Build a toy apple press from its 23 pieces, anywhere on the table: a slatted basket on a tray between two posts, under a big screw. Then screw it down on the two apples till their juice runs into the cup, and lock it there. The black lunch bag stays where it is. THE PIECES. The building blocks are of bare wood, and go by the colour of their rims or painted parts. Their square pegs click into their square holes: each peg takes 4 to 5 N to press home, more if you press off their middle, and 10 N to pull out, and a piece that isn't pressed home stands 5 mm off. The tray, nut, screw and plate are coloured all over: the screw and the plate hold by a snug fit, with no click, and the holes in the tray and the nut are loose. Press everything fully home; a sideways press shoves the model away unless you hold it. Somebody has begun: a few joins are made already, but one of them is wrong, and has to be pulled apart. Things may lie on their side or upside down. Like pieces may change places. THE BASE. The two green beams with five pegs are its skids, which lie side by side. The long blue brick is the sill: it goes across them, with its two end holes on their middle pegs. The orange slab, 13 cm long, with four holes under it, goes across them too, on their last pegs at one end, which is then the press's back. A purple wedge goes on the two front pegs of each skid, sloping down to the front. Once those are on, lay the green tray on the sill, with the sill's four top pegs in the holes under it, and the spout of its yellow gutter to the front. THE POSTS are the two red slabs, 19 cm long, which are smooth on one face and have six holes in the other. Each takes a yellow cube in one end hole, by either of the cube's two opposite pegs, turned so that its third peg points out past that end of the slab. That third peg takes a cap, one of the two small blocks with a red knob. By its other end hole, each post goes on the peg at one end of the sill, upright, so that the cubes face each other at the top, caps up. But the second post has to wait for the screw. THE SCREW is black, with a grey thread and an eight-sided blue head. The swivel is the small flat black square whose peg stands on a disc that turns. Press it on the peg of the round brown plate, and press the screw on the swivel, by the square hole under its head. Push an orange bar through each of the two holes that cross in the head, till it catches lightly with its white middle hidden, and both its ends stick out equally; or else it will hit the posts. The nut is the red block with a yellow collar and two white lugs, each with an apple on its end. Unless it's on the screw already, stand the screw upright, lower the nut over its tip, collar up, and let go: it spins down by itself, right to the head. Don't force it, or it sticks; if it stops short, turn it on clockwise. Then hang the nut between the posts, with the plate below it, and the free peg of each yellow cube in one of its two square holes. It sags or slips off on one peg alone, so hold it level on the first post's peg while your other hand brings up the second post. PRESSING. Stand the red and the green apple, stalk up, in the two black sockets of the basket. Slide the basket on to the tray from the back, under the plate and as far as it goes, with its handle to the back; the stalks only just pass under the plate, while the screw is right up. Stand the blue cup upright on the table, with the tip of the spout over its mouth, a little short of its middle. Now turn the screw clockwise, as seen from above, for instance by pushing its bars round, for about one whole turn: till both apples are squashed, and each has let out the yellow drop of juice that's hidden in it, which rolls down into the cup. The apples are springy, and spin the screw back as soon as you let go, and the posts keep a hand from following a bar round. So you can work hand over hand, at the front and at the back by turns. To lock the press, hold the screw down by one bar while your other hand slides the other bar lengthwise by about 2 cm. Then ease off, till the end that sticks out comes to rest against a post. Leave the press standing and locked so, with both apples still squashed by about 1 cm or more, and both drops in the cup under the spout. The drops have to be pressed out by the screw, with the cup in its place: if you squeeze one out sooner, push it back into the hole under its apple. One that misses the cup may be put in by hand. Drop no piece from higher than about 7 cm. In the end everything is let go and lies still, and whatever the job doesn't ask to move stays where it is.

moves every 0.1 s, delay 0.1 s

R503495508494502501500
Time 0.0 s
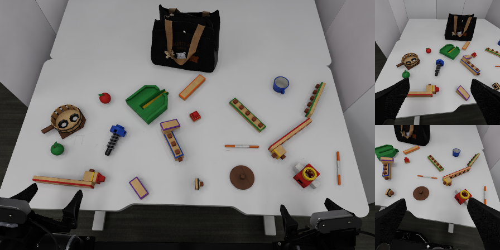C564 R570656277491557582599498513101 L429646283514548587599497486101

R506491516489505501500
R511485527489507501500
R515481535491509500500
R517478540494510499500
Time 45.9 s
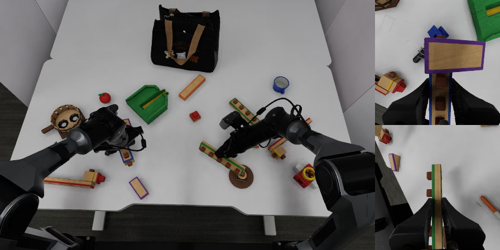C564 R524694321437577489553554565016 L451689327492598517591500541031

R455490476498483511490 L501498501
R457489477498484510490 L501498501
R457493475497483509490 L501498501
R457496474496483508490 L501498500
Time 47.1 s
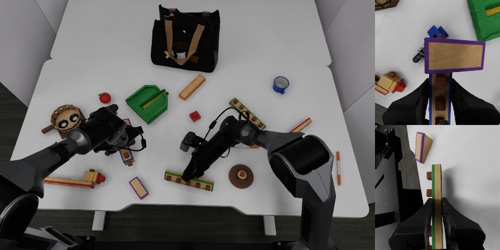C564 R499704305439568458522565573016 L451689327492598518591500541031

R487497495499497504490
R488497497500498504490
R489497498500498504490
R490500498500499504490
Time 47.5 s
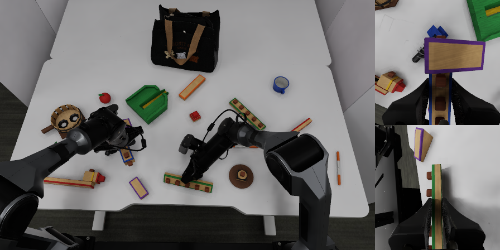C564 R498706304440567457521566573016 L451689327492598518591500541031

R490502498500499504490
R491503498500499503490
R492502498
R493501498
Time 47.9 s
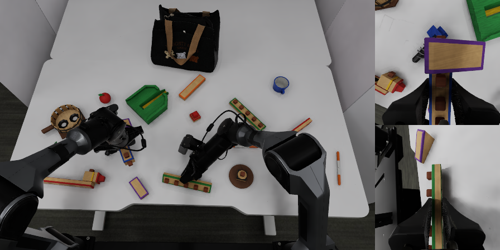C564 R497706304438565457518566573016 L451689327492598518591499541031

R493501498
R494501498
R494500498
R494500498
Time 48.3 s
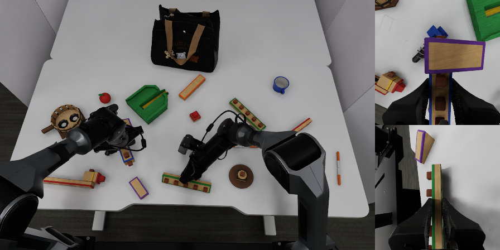C564 R497706304438565457518566573016 L451689327492598518591499541031

R495500498
R495501498
R494500498499500500515
R494500498500500500515
R495500502500499500512
R496495507
R497493510
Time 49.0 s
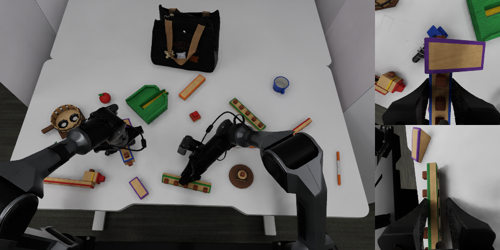C564 R497708304439566457520566573030 L451689327492598518591499541031

R498492509
R500489509499499503500
R502487509499499503500
R510478512499499502500
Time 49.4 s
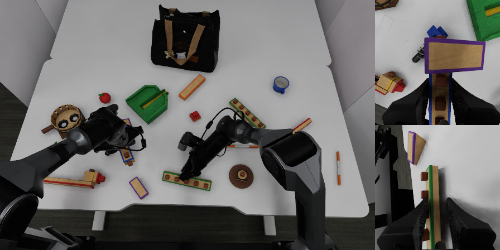C564 R498708308439567458520565573030 L451689327492598518591499541031

R517471515
R524471521502500499500
R527473526505503496500
R522479522505503496500
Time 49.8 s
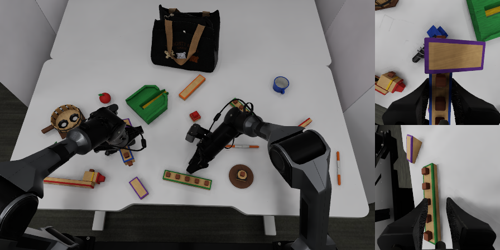C564 R505705314440568459523564573030 L451689327492598518591499541031

R522483523506504494507
R523485526508505493507
R525485529509506492500
R527486533510507491500
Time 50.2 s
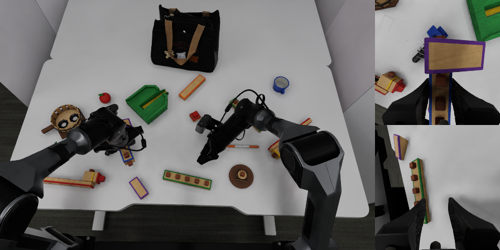C564 R514703321444576466533558575037 L451689327492598518591499541031

R528486534511508491500
R527486534511508491500
R527486535511508490507
R528486535511508490507
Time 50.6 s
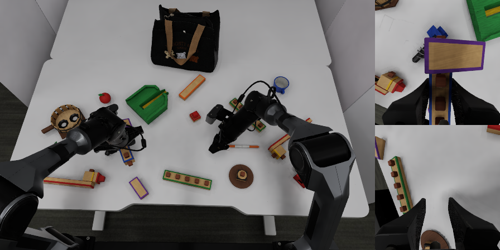C564 R524702331452585478547546576039 L451689327492598518591499541031

R528486535511508490500
R528486535511508491500
R528485536511508490500
R528485536512508490500
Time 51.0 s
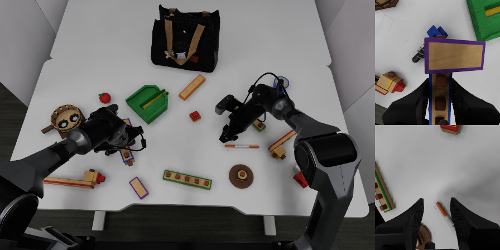C564 R535701341462592489558532575044 L451689327492598518591499541031

R529487536511508490505
R529489537511508490505
R528491535510508491500
R519494525507506493500
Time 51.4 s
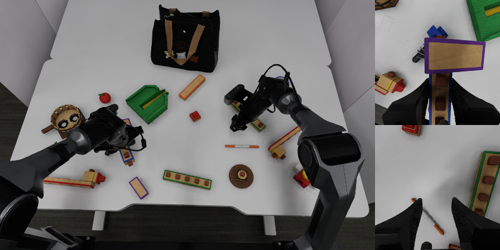C564 R546700352474597502568517572048 L451689327493598518591499541031

R516497521505505495510
R513498519505505495510
R513497518505504496505
R511496517505504496500
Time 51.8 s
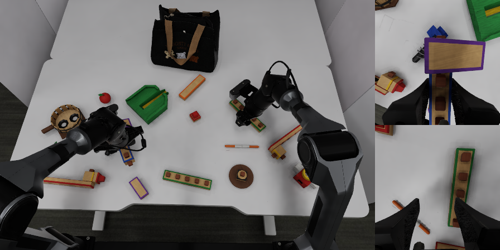C564 R552702357482598507573509568058 L451689327493598518591499541031

R509495515504503497500
R506495513504503498500
R505495512503502498500
R505494511503502499500
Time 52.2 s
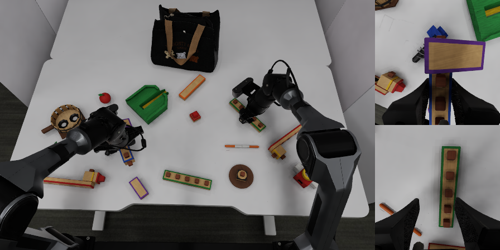C564 R556703360486599510575504566058 L451689327493598518591499541031

R505494511503502499500
R505494511503502499500
R503493509503502499500
R500492507503501500500
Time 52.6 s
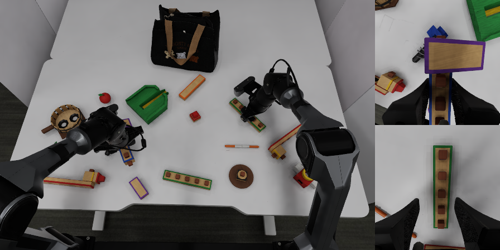C564 R558704362488599510576502564058 L451689327493598518591499541031

R498491506
R498491505
R498492505
R498492505
R498492505
R498491505
R498491504
R498492504
R498492504
R498491504
R498491504
R498492504
R498492504
R498492504
R498492504
R498492504
R498492504
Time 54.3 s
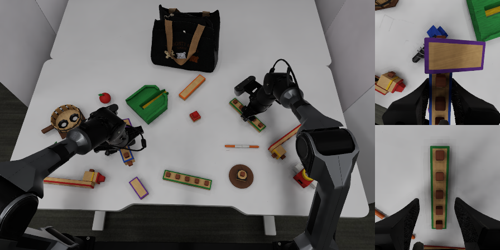C564 R558704363489599511577501564058 L451688327493598518591499541031

R498493503
R499494501
R499495501
R499495501
R499495500
R499496500
R499496500
R498503502
R498508503
R497512504
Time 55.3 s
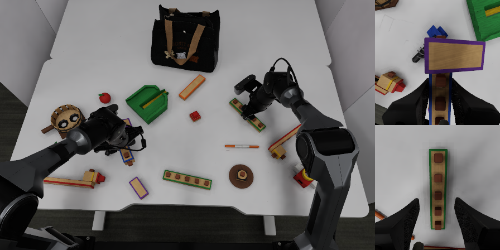C564 R558703364489599513577501564058 L451688327493598518591499541031

R497510503
R497509502
R497507502
R497508503
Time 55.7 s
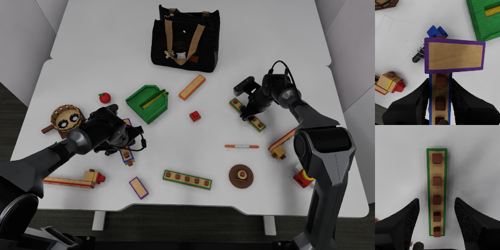C564 R558707365489599513577501564058 L451688327493598518591499541031

R497509502
R496509503501500500500
R496508503
R496505501
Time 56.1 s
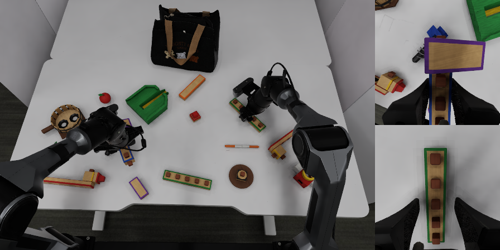C564 R558710366489598513577500564058 L451688327493598518591499541031

R497503500
R497502499500500500486
R497502499500500500486
R497502498499500500493
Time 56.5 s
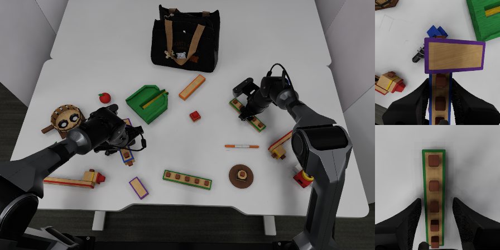C564 R558710366489598514577500563048 L451688327493598518591499541031

R497502498
R497502498
R497501498
R497500498500500500460
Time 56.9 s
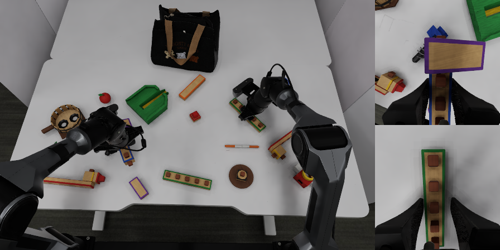C564 R558711366489598514578500563045 L451688327493598518591499541031

R497500498500499500460
R498500498499499500470
R498501498499499500470
R498500498500500500470
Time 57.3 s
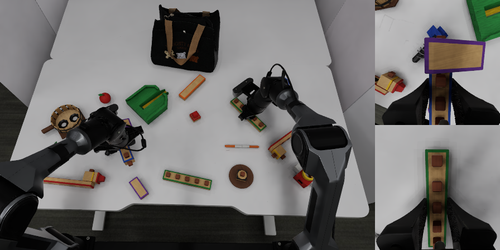C564 R558711366489598514578500563031 L451688327493598518591499541031

R498500498
R498501498
R498500498
R498500498
R498501498
R498500498
R498500498
R498500498
R498500498
R498500498
R498501498
R498501498
R498500499
hold
R499501499
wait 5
R496487497499498500490
R494474494
R483475485499493500490
R474478479500490500490
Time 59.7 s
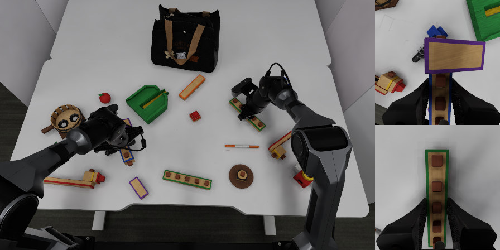C564 R556708365489598514577500564031 L451688327493598518591499541031

R470487475500488500490
R468493473500487500490
R467494475501486500490
R466494476502486500490
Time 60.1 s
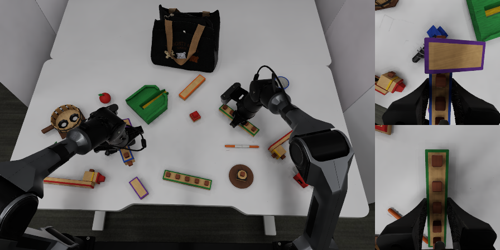C564 R546705357488599510568501574031 L451688327493598518591499541031

R475493485502490501490
R475494485502490501490
R473494482502489501490
R469494478502488501490
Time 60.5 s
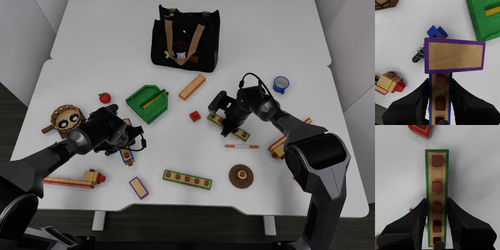C564 R537704350487599509557500582031 L451688327493598518591499541031

R474494483501491501490
R474494483501490501490
R471494481501489501490
R468494477501488501490
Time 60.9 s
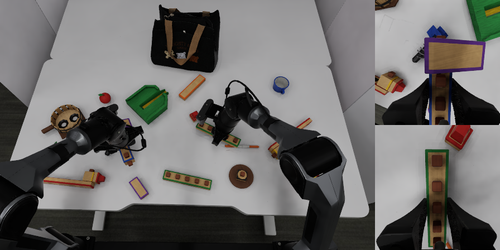C564 R527704343486599507547500588031 L451688327493598518591499541031

R474494483502491501490
R474494483502490501490
R473494482502490501490
R472494481501489501490
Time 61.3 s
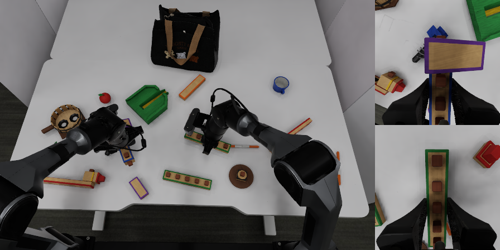C564 R519704336485599506537500593031 L451688327493598518591499541031

R478494486501491501490
R483497489501493501490
R485500491501494501490
R486501493501495501490
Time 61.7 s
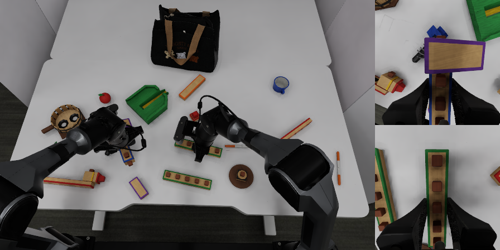C564 R510704330484599504527500596031 L451688327493598518591499541031

R489502494501496501490
R493506496
R497508499
R498510500
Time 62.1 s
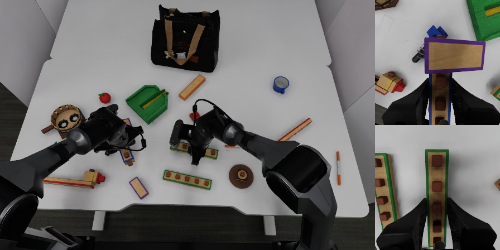C564 R507704329483598505523499597031 L451688327493598518591499541031

R499510501
R499510501
R499509501
R499506500
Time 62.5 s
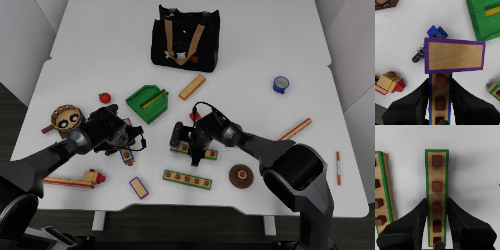C564 R507707329483598505523499597031 L451688327493598518591499541031

R499503500
R499501501
hold
hold
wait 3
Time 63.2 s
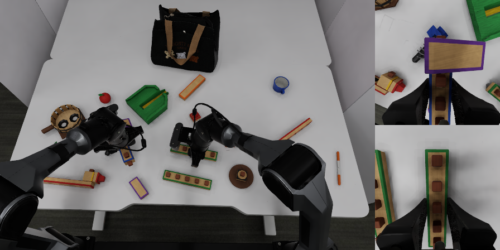C564 R507708328483598505523499597031 L451688327493598518591499541031

hold
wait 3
R499501501
R499504501
R499505501
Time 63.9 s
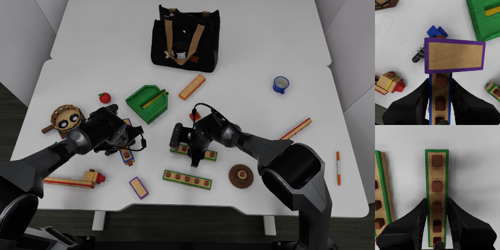C564 R507709328483598504522500597031 L451688327493598518591499541031

R499505501
R499504501
R500503501
R500502500
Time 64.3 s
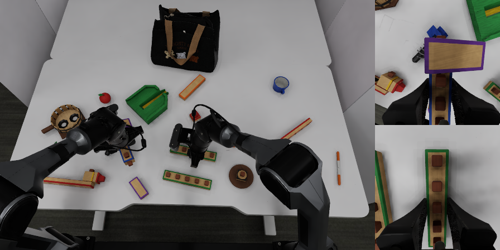C564 R507711329483598504522500597031 L451688327493598518591499541031

hold
hold
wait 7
R501500499499500501490
R502499498
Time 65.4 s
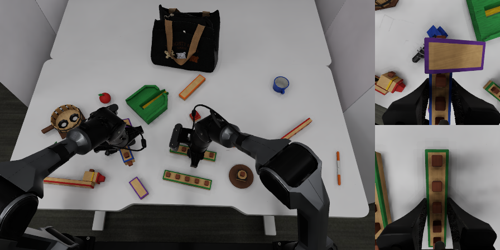C564 R506711329483598505522499597031 L451688327493598518591499541031

R501500498
R501501499
R502501499
R502501499
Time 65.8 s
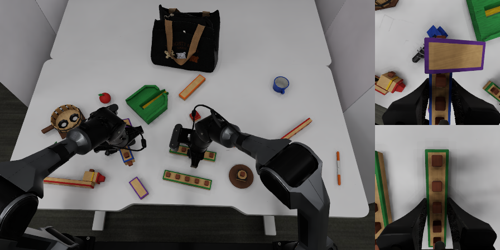C564 R506711329482598504521500598031 L451688327493598518591499541031

R501501499
R501501499
R502501499
R502501499
R501501499
R501501499
R501501499
R502501499
R502501499
R502501499
R502501499
R502501499
R501501499
R501501499
hold
hold
R501501499
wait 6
R498496504502500501490
R494492509504500503490
R494492508503500502520
R495493508503500502520
R495493508503500502516
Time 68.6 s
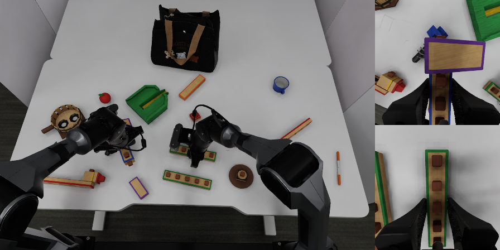C564 R506711329481598505522500598041 L451688327493598518591499541031

R495493508503500502500
R495493508503500502500
R495493508503500502500
R495493508503500502500
R498479507503500502500
R501465505503500502500
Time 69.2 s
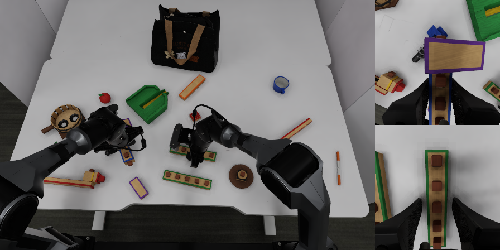C564 R506710329481598505522500598050 L451688327493598518591499541031

R508456504502500503500 L515501497500505500490
R514454503501500503500 L530503495499510500490
R513465503 L530503495499510500490
R519469502499499504500 L533505494499511501490
